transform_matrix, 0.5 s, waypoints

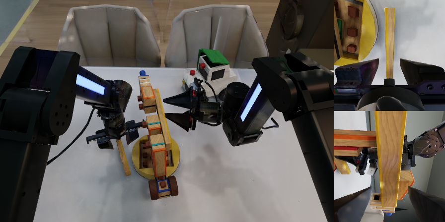R 448 -24 180, 21 98 0, -1 0 100, 59. L 440 126 37, 8 2 -100, -23 97 0, 43. Camera 5 27 702, 64 -7 -76, -11 -99 0
right matrix: -0.979 -0.007 0.205 0.448 0.205 -0.003 0.979 -0.024 -0.006 1.000 0.004 0.180; gripper: 0.059
left matrix: -0.969 -0.234 0.082 0.440 -0.233 0.972 0.023 0.126 -0.085 0.003 -0.996 0.037; gripper: 0.043

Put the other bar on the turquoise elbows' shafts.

right matrix: -0.984 0.002 0.178 0.450 0.178 -0.003 0.984 -0.010 0.003 1.000 0.002 0.180; gripper: 0.054
left matrix: -0.968 -0.239 0.082 0.441 -0.237 0.971 0.023 0.126 -0.085 0.003 -0.996 0.032; gripper: 0.000
